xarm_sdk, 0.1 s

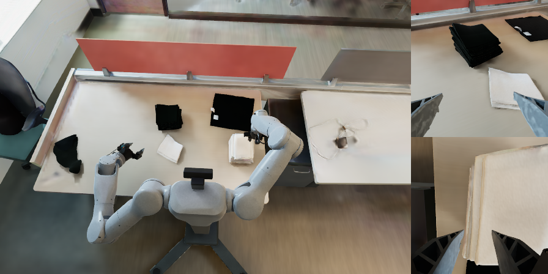R 451 -307 167, 1 0 -100, -4 100 0, 30. L 351 405 203, 76 -30 -58, -37 -93 0, 83. Camera -196 -40 1414, 47 3 -88, 6 -100 0
right.set_servo_cartesian([451.2, -307.4, 167.3, -179.9, 0.3, -177.8])
right.set_gripper_position(312)
left.set_servo_cartesian([350.6, 404.5, 202.8, 179.7, -54.6, -21.5])
left.set_gripper_position(850)

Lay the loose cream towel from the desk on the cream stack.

right.set_servo_cartesian([452.7, -305.0, 180.6, -179.7, 0.7, -177.6])
right.set_gripper_position(318)
